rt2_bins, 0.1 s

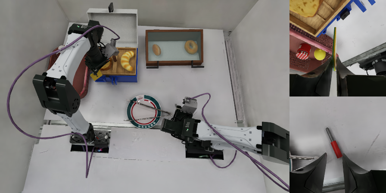R 143 -171 65, 75 -14 -64, -19 -98 -1, 30. L 318 282 168, 0 1 -100, -72 -69 -1, 4. Camera -26 25 839, 31 0 -95, 5 -100 2

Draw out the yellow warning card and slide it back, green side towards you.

0 128 128 128 128 128 128 168 128 128 129 128 127 154 255
